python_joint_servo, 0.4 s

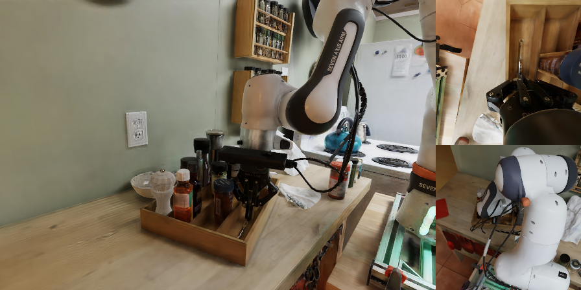R joints 9 15 31 -145 -5 161 114, 336 326 27, -5 12 -99, 95 31 -1, 6. Camera 59 753 327, 66 -71 -24, -73 -69 3
arm.servo_j([0.150, 0.268, 0.541, -2.537, -0.085, 2.816, 1.997])
arm.gripper.move(0.006)

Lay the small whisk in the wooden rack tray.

arm.servo_j([0.156, 0.267, 0.533, -2.542, -0.130, 2.830, 2.049])
arm.gripper.move(0.000)
